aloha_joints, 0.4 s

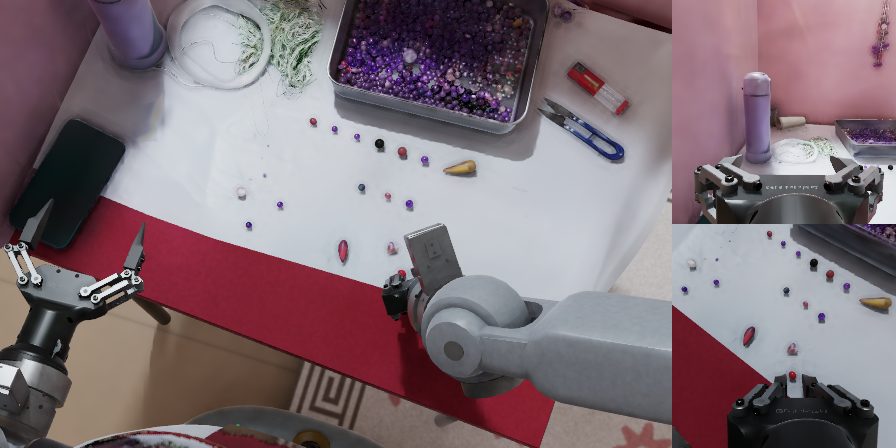R joints 26 50 -100 128 117 -16 47, 337 -68 14, 31 24 -92, 61 -80 0, 18. L joints 147 -73 -35 -142 -13 -14 -16, 276 267 156, 97 5 -22, 5 -100 0, 102. Camera 86 -59 1147, 24 8 -97, 30 -95 0
[2.571, -1.267, -0.613, -2.477, -0.220, -0.253, -0.280, 1.00, 0.448, 0.870, -1.737, 2.229, 2.039, -0.281, 0.820, 0.18]

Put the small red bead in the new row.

[2.571, -1.267, -0.613, -2.477, -0.220, -0.253, -0.280, 1.00, 0.443, 0.883, -1.738, 2.224, 2.043, -0.278, 0.830, 0.02]
